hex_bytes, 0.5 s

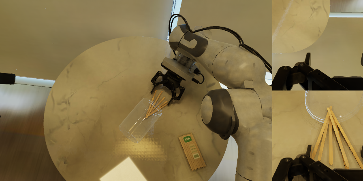R 103 961 442, -50 60 -62, -78 1 63, 87. L -376 569 329, 6 89 46, -99 0 12, 88. Camera 969, 0 89 45, 100 0 0

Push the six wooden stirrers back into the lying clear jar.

7F58047CA80880A80C3F4800800800800800800000
